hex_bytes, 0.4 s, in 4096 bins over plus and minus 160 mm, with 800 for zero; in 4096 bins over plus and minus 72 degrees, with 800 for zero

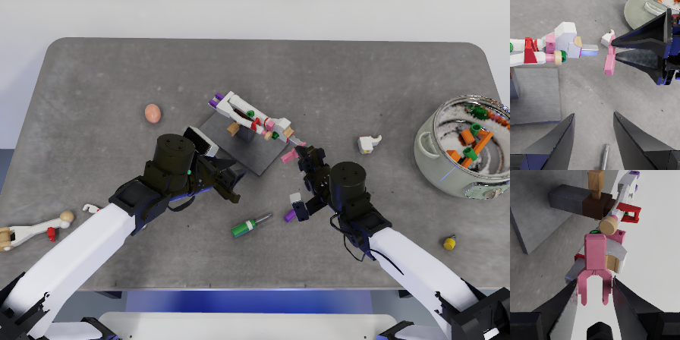R 116 747 396, -41 39 82, -33 -91 26, 27. L -22 705 340, 68 56 47, 66 -21 -72, 31. Camera 928, 2 90 43, 100 -2 0

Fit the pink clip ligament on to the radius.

AAC8B68BA73A93D8BEFFF7F27FE8047FF7FF800A32
